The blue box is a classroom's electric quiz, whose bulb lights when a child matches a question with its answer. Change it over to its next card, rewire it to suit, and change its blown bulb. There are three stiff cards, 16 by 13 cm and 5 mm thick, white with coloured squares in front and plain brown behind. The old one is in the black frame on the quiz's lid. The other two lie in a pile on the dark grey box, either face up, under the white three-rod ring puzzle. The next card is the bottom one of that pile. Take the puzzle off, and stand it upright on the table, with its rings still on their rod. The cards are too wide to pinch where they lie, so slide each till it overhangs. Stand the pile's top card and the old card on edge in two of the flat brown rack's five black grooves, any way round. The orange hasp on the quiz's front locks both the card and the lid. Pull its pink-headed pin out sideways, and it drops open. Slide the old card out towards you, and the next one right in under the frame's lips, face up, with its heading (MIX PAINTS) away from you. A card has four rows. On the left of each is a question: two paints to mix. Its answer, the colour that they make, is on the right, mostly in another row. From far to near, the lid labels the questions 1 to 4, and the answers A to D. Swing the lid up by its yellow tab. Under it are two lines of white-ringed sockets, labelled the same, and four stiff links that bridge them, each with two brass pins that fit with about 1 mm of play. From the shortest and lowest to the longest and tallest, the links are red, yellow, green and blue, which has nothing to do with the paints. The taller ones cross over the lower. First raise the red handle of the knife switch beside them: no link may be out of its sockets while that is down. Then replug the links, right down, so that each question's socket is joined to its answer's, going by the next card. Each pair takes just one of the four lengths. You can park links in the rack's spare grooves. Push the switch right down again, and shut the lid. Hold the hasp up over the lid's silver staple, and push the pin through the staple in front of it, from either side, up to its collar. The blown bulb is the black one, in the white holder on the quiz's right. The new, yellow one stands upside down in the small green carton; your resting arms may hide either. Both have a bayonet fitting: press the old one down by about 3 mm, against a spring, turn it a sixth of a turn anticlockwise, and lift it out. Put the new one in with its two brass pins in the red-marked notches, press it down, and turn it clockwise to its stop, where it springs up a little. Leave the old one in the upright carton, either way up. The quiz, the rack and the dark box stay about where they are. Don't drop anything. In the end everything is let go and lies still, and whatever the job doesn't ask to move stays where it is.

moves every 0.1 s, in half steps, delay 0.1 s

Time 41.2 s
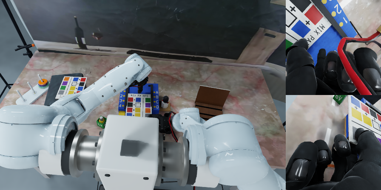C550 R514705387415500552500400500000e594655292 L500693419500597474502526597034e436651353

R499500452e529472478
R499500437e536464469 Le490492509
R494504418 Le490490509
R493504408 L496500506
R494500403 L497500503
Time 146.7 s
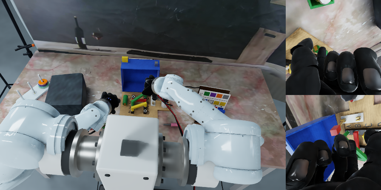C550 R521698411518598502549493413021e589651325 L469709400523596512501487599022e399658304

R629474465510532478500
R632484472506534479500
R637496481506536479500
R639502489506536479500
R639516489504536480500
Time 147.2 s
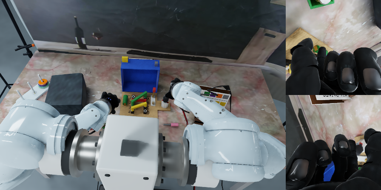C550 R554694404537593501519493402021e602645312 L469709400523596512501487599022e399658304

R641522494505536482500
R642532496505538484500
R640538497508540485500
R606534497505530490500
R575528497503522495500
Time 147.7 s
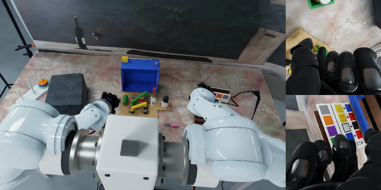C550 R588700404548587492486498401021e606642305 L469709400523596512501487599022e399658304

R536512501503510497500
R513504500
hold
hold
R504516499
R506532498
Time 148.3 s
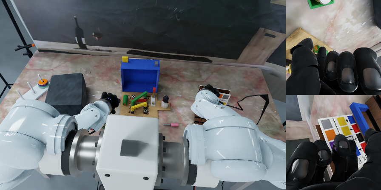C550 R595703404549586490480501402021e606642304 L469709400523596512501487599022e399658304

R510546493
R510548493
R509536495
R505526496
R504512499
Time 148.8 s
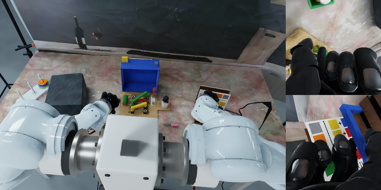C550 R597711403549586490480500402021e605644304 L469709400523596512501487599022e399658304

R501506497
hold
hold
hold
R500502500501500502483
R500502500501500502483
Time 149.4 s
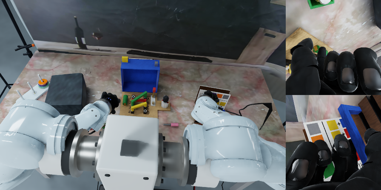C550 R597712403549586490480500402018e604644304 L469709400523596512501487599022e399658304

R502500499500502500494
hold
hold
hold
hold
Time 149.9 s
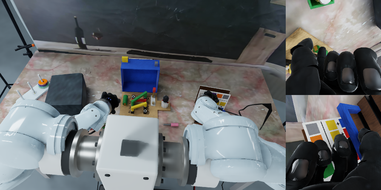C550 R597713403549587490479500402009e604644304 L469709400523596512501487599022e399658304

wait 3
R501490502
R501482502
R499474503
R499470503
R499464503
R499460503
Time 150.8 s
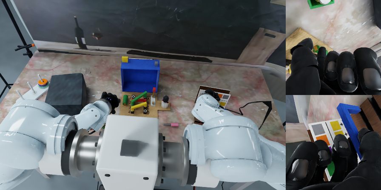C550 R597708402549587489479500402009e605643303 L469709400523596512501487599022e399658304

R499472503
R499486503
R498496501
hold
hold
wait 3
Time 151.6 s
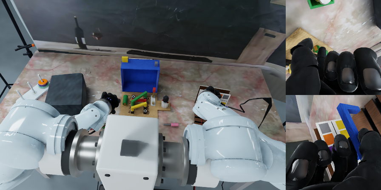C550 R597704403549587490479500402008e607641303 L469709400523596512501487599022e399658304

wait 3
R477492501498486501500
R454486500496472501500
R408472502494450500500
R377460504492434501500
R363446513496426501500
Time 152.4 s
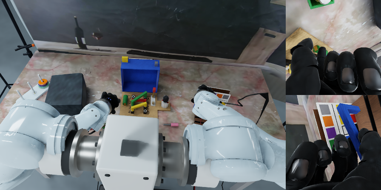C550 R584700403550586499505496400008e609639303 L469709400523596512501487599023e399658304

R370440519497428499500
R371438525499428498500
R371434531502426499500
R371438535501422497500
R372442539503422497500
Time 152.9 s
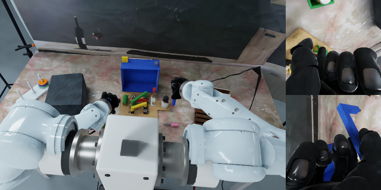C550 R551685409542586530566494425008e609635311 L469709400523596512501487599023e399658304

R375460542501418497500
R377476542501412496500
R386508537499410496500
R395534532497410497500
R406576520493410498500
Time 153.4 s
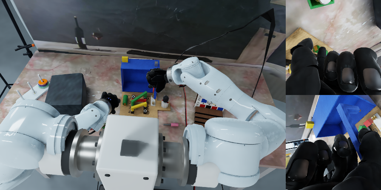C550 R519679417509585553600493494008e600632333 L469709400523596512501487599023e399658304

R416604512492410501500
R447612505489432499500
R469604502491452499500
R488580502496476499500
R499562503497492499500
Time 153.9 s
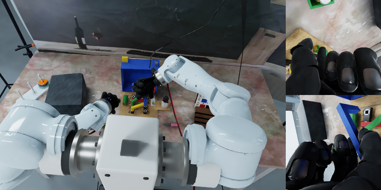C550 R502700418476587543584496554008e577631354 L469709400523596512501487599023e399658304

R504534501e482500508
R500518494e493496504
R502504499
hold
hold
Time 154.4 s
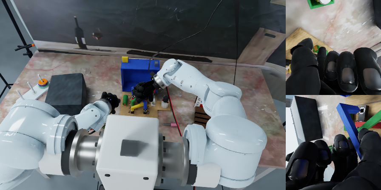C550 R502706418475587542583497556008e572632355 L469709400523596512501487599023e399658304

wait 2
R501502497501502502500
R505502496501504504500
R504502494
R498502494
R497508497
R497514497
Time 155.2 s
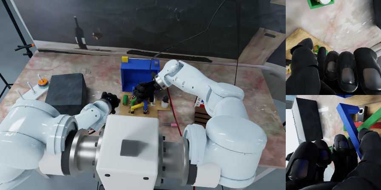C550 R503706418475587543584497554008e574632355 L469709400523596512501487599023e399658304

R499520496
R497522497
R499522498
R499522498
R499518498
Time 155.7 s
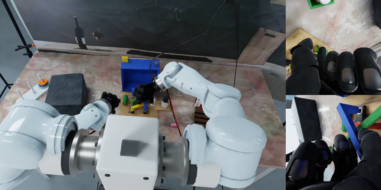C550 R502709418474586543584498555008e572633355 L469709400523596512501487599023e399658304

R501516497e495496504
R501510496e499494504
R501504497
R501504497
hold
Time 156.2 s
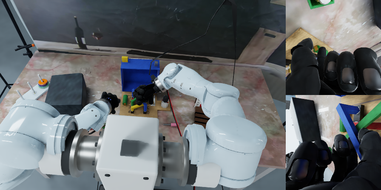C550 R502711418474587543584498554008e571633355 L469709400523596512501487599023e399658304

hold
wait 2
R499502498500500500521 L499486515499500496500
R499502498500500500521 L499472530498500492500
R499502498500500500510 L498436566498500486505
L499414587498502480505
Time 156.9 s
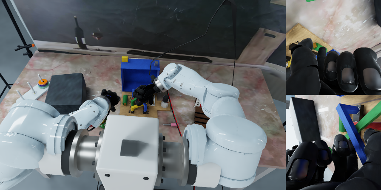C550 R502711418475587543584497554021e572633355 L469706403527596509501490599023e400658307

R499480498 L494396605501502479506
R499458498 L491396604500500481500
R499446511499510504500 L495396607499500484505
R499446517501522508500 L497398608499502484500
R512450532500546515487 L500406611499502484505
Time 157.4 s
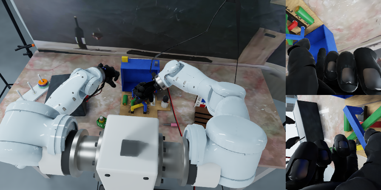C550 R503705419476587544587499550021e577631353 L469683426544590505502494600030e403656324

R519450540500566519487e571504454 L503412615499502484500
R536454545501574523484e571514441 L516438621495500485500
R544456545504576524491 L524460627493500485500
R559482540502576527500 L526490593492500488500
R563506532503574528500 L522508562493498492500
